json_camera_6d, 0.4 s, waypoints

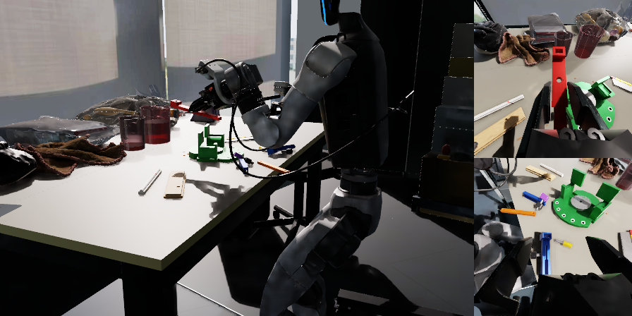R 106 -93 1274, -62 68 -40, -67 -19 72, 82. L -106 -125 1125, -75 34 56, 52 -21 83, 22. Camera 312, 0 -97 -26
{"right": {"position": [0.106, -0.093, 1.274], "rotation": [-0.406, -0.711, -0.574, -0.671, -0.194, 0.716], "gripper": 0.082}, "left": {"position": [-0.106, -0.125, 1.125], "rotation": [-0.400, -0.916, 0.020, 0.524, -0.211, 0.825], "gripper": 0.022}}

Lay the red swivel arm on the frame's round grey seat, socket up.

{"right": {"position": [0.107, -0.093, 1.273], "rotation": [-0.407, -0.711, -0.574, -0.670, -0.194, 0.716], "gripper": 0.082}, "left": {"position": [-0.066, -0.130, 1.199], "rotation": [-0.395, -0.919, 0.002, 0.516, -0.220, 0.828], "gripper": 0.000}}
